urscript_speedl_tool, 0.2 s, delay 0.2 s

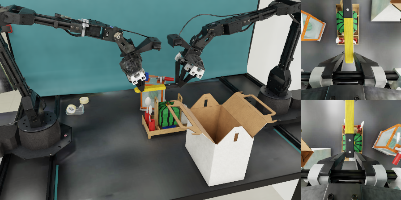R 105 421 873, -47 87 -14, -27 1 96, 21. L -31 420 833, 35 93 9, 26 0 -97, 21. Camera 627, 0 49 87, 100 0 0

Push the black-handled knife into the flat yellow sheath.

speedl(in_tool([0.000, 0.001, -0.002, 0.00, 0.00, 0.00]), a=5) # right
rq_move(221) # right
speedl(in_tool([0.005, 0.002, -0.002, 0.00, 0.04, 0.00]), a=5) # left
rq_move(51) # left
